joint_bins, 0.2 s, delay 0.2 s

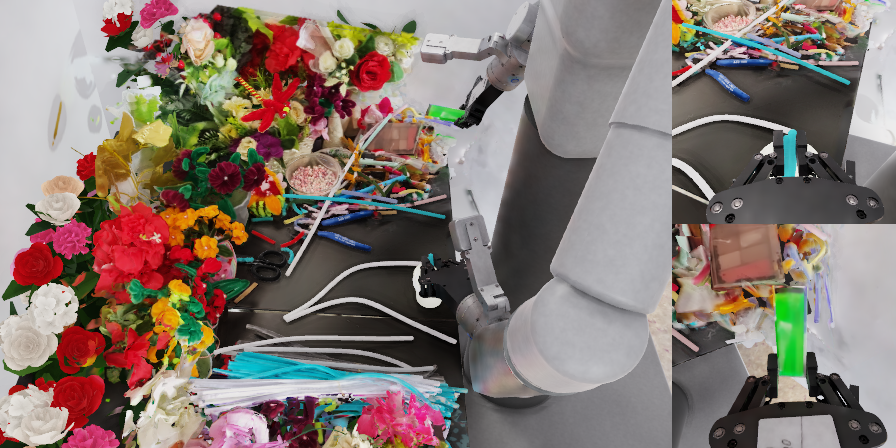R joints -57 13 -17 -126 29 36 -57, 105 -268 128, 30 -39 -87, -28 -91 31, 22. L joints -28 38 121 -73 -28 -44 20, 169 30 74, 36 -88 -32, -93 -38 0, 9. Camera 284 760 903, 3 -70 -72, -100 -5 1

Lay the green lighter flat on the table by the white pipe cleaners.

128 128 128 128 128 128 128 34 128 128 128 128 129 128 128 76
